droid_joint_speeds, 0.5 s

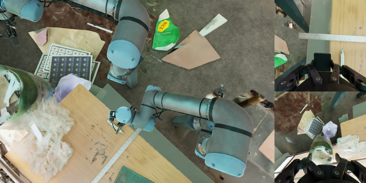R joints 22 -100 95 -102 -75 -45, 370 -709 1185, 35 -17 -92, 35 94 -4, 88. L joints 21 -76 119 -133 -89 20, 305 -74 825, 1 1 -100, 100 4 1, 64. Camera 285 -5 1968, -13 -11 -99, -65 76 0

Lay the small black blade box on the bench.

[0.00, 0.00, 0.00, 0.00, 0.00, 0.00, 0.00, 0.00, 0.07, 0.04, -0.11, 0.00, 0.00, 0.73]
